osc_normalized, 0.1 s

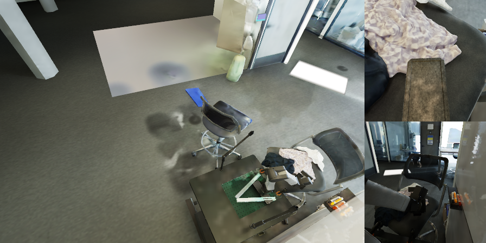R 313 -71 89, 79 16 -59, 21 -98 2, 49. Camera -874 -213 1658, 26 59 -76, 91 -41 0

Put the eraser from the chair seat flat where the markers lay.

[0.010, -0.094, 0.101, -0.023, -0.007, -0.069, 0.05]
